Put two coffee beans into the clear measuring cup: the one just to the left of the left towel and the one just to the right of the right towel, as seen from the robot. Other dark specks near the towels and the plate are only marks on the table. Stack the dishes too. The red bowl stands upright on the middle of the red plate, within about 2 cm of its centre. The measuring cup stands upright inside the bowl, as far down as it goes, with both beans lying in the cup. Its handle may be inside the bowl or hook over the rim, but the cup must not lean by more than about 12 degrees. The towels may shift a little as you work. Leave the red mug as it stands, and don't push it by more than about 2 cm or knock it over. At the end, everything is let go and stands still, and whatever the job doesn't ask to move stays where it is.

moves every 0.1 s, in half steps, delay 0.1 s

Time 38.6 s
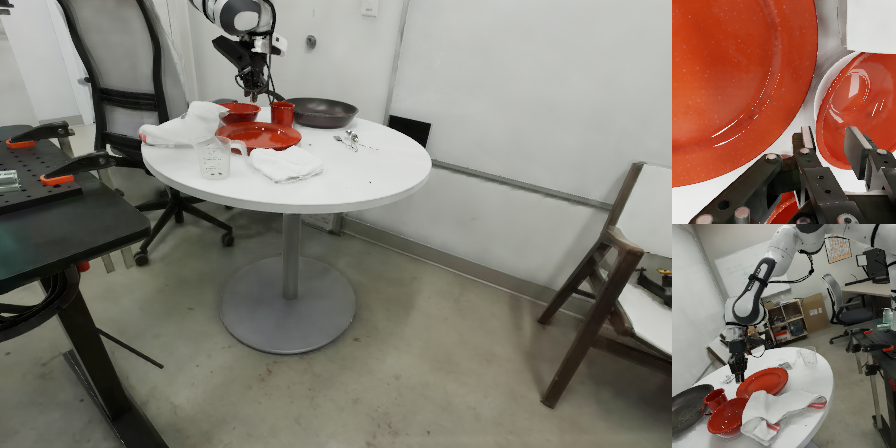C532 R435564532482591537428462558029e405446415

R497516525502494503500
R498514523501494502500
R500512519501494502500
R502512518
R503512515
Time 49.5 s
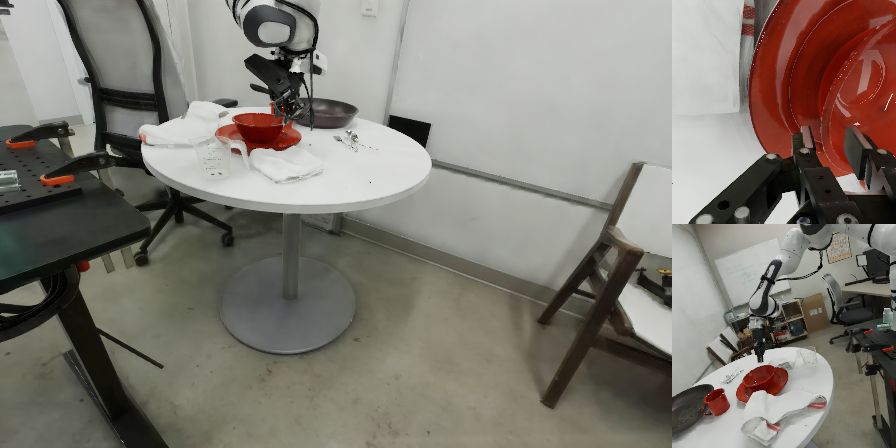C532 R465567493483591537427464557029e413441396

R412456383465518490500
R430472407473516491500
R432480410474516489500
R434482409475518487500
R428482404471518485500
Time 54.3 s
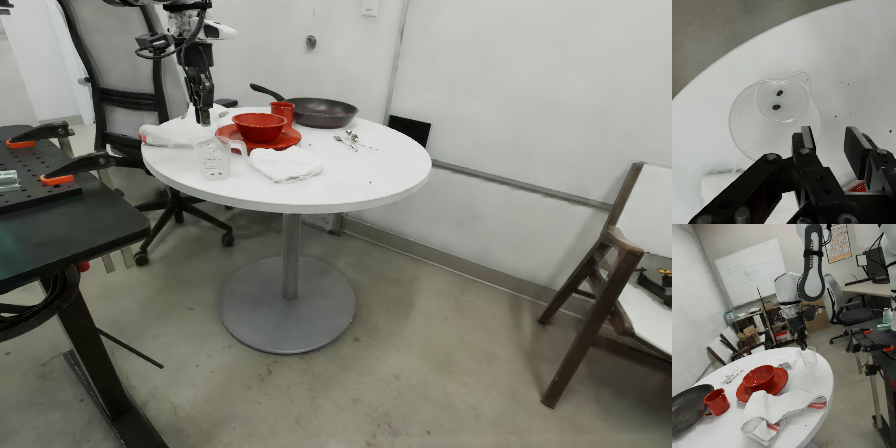C532 R426564449504600495440506580029e379409396

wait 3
R501516497
R501530497
R501538497
R502536499
R503532501
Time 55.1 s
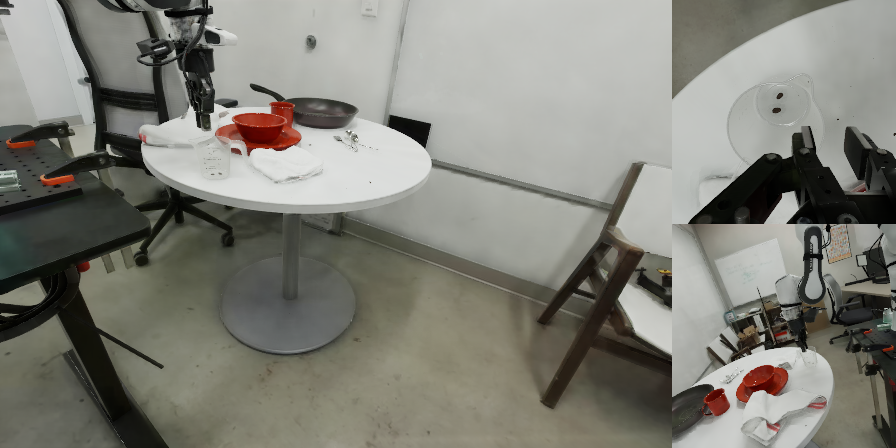C532 R426568448503600495440506580029e381411398

R504526502
R502524503
R501522502
R501516502
R501516502
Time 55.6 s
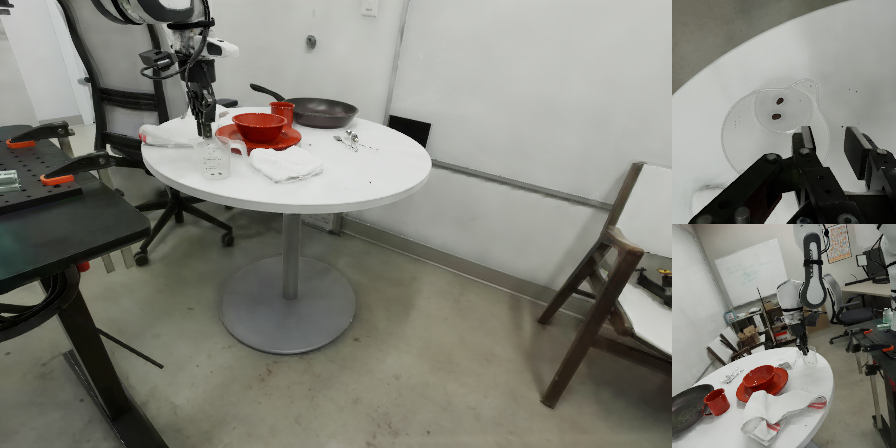C532 R426572448503600495440506580029e383413400

R501518502
R501514502
R499510503
R500504504
R500500504
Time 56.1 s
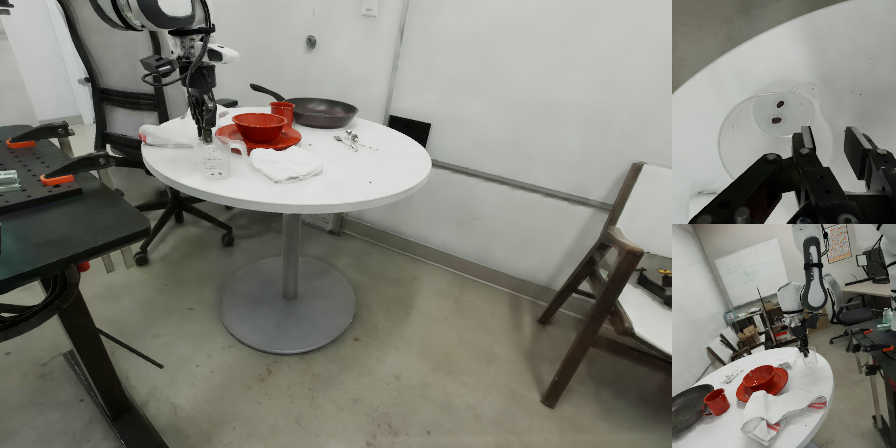C532 R426574448503600495440506579029e385415402

hold
hold
hold
hold
R500500500500500500472
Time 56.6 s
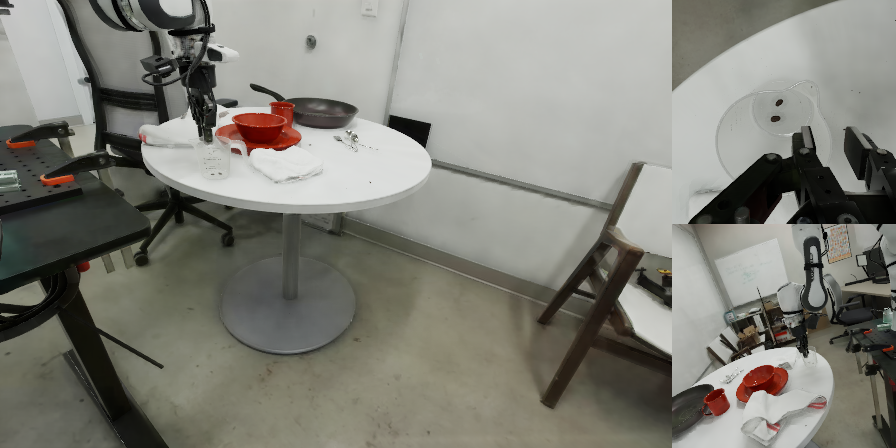C532 R426574448504600495440506580029e385415402

R500500500500500500472
R500500500500500500475
R500500500500500500484
R500498500500500500493
hold
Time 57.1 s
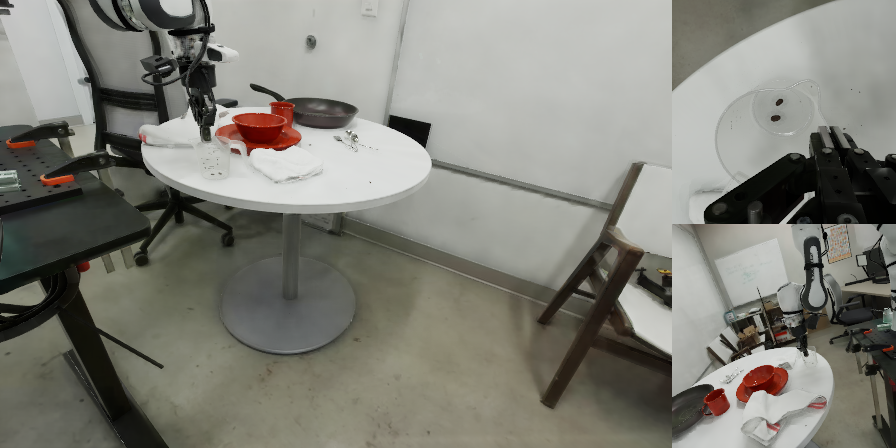C532 R426574448504600495440506580004e384415402

R500480500
R500460500
R505420523
R510384541
R517372575
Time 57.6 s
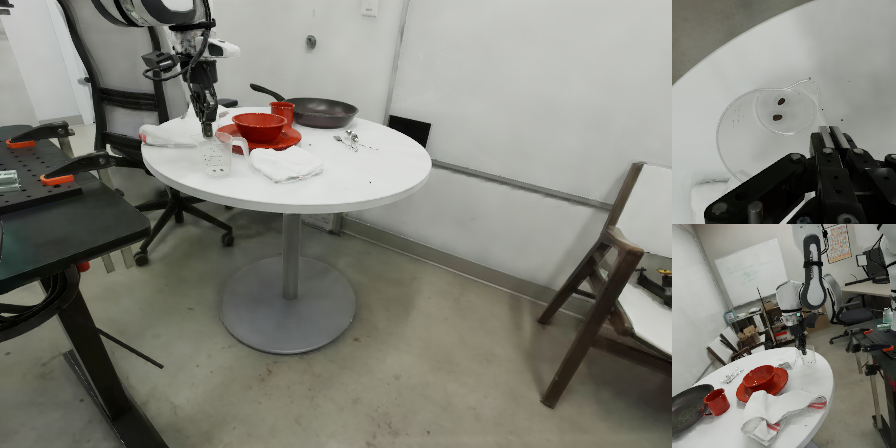C532 R428570450505600496440507580003e383413401

R525372598
R525400598
R523428595
R519452588497498507497
R512472566497498507497
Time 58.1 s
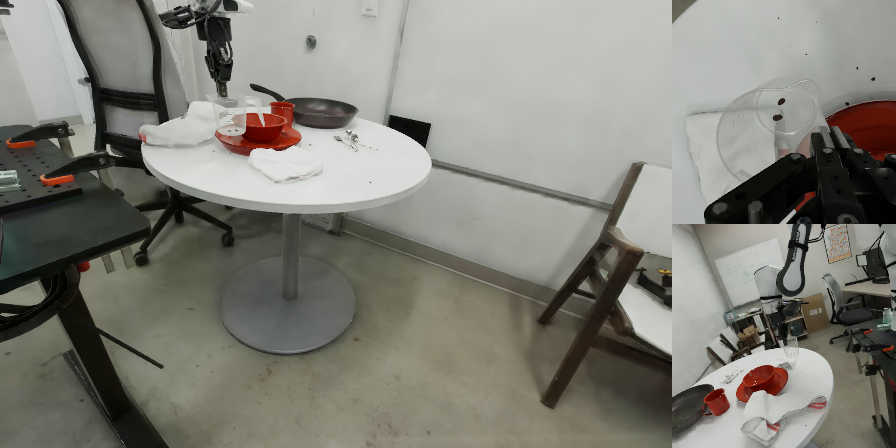C532 R433551468507600496441508580003e377409398

R512486571498498508497
R514492577498500508497
R517492589498500508497
R514494577498500508497
R513500582498502508497
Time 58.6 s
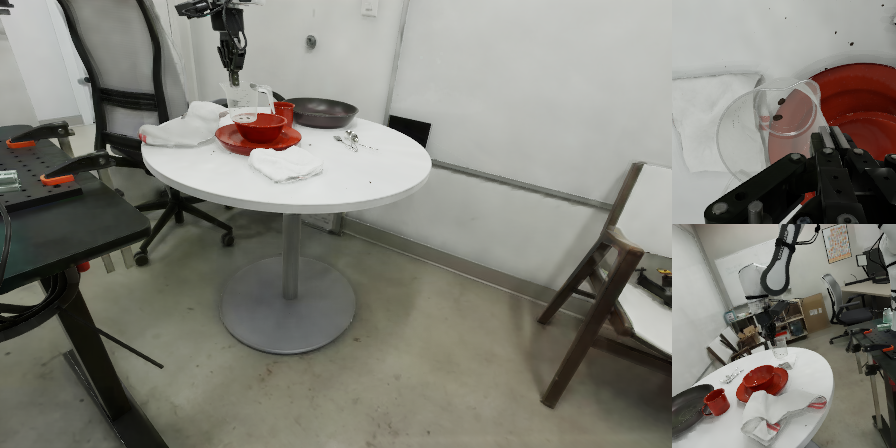C532 R438546482507600496440508579003e380413404

R515504586498502508497
R519506595498502508497
R514506581498502508497
R514512584498502508497
R514514581497502507497
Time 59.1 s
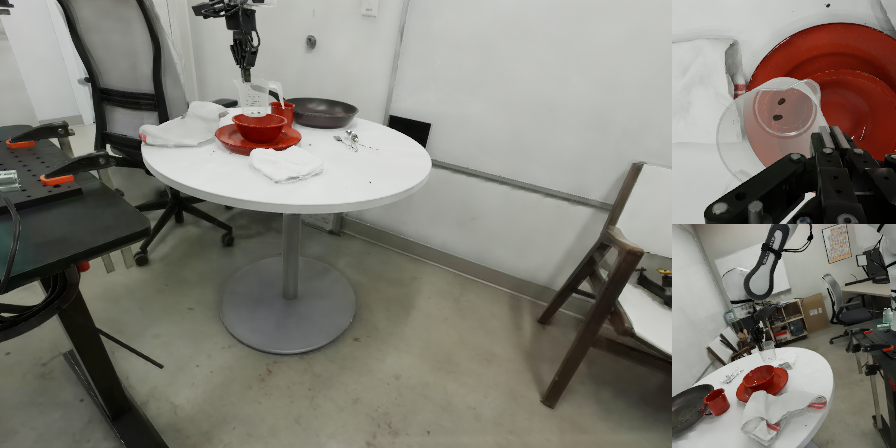C532 R442546496507600496440508579003e384421412

R514514581499502506497
R515514574499502506497
R511512557499502506497
R509514544497502507497
R508514535497502507497
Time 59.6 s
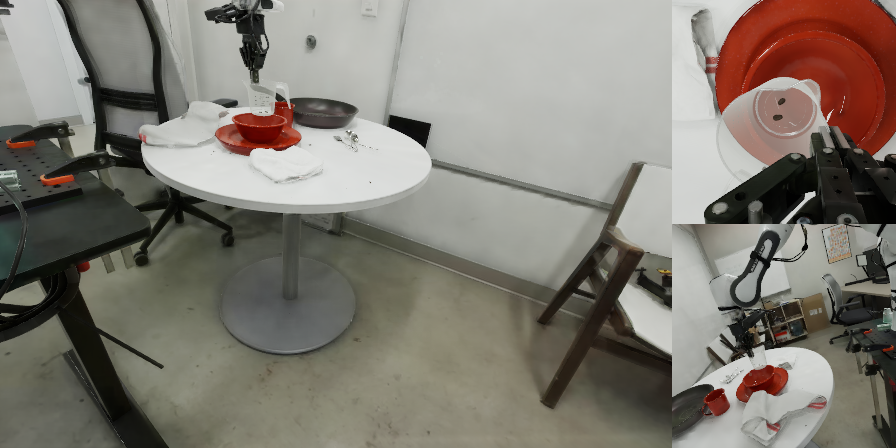C532 R445549508507600496440507580003e387428418

R505512530497502507497
R503512527499502506497
R501510523499502506497
R501508521497500507497
R500508519497500507497
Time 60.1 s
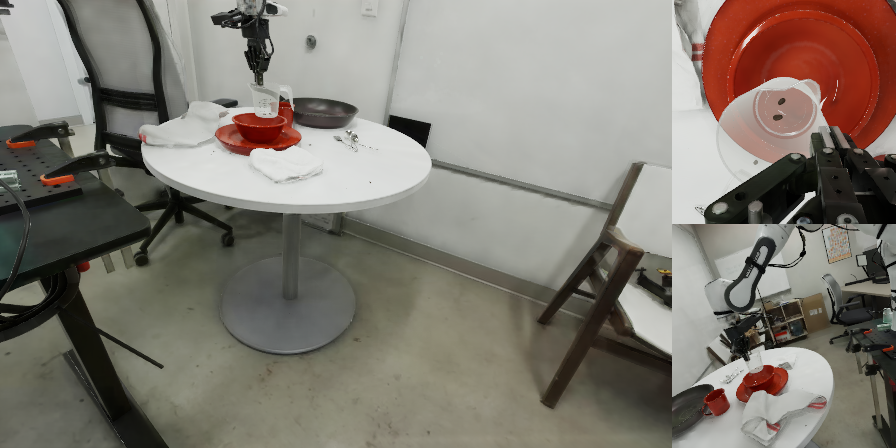C532 R447551512507600496440507580003e388433421

R500508519496500505497
R497506514
R495504508
R495500503
R497498499
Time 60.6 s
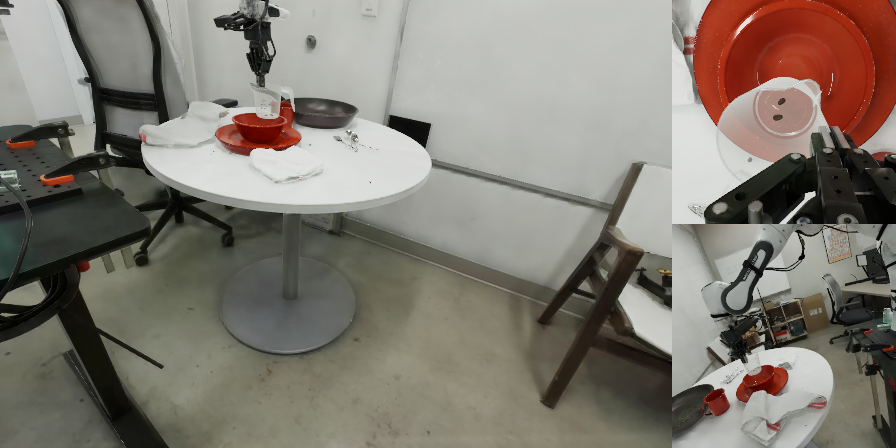C532 R447552515506600496440507579003e389436423

R496498498
R495498496
R494500499
R496500500
R497500502
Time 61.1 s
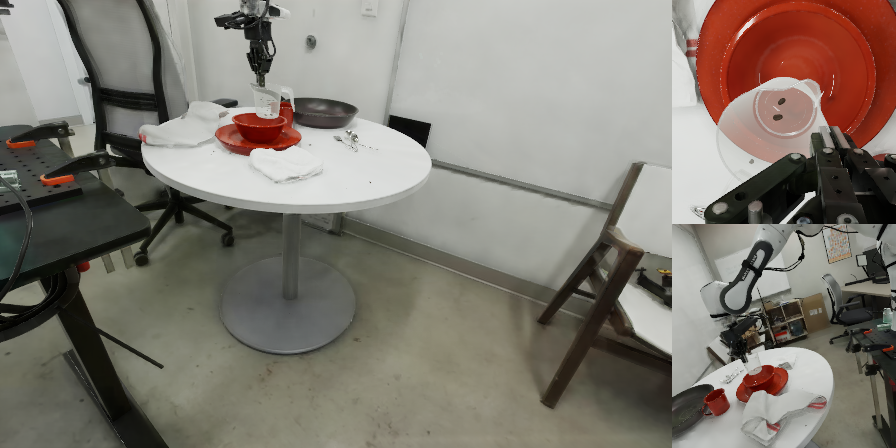C532 R447552515505600494440508580003e389436424

hold
hold
hold
hold
hold
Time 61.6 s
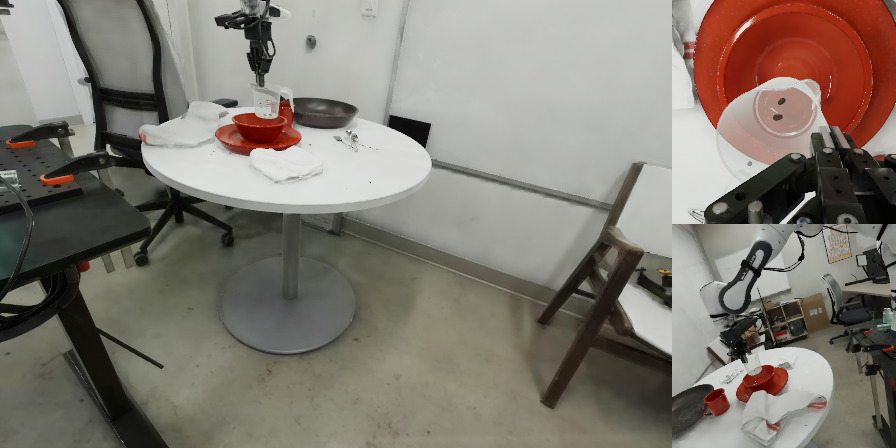C532 R447552515504600494440507580003e389437424

hold
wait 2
R504522502
R509544506
R507562507
R504568509
